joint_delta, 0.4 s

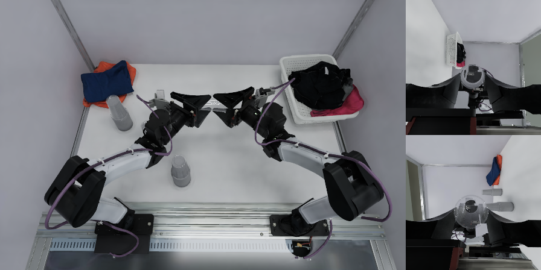R joints 30 86 43 42 -15 89, 345 -18 274, 71 71 -3, -2 -2 -100, 75. L joints -35 80 38 41 -1 -89, 341 24 273, 82 -57 -3, 2 -2 100, 59. Camera -150 36 951, 48 0 -88, 1 -100 0

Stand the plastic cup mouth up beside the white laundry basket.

R502498500502501505492 L500498499501497500498
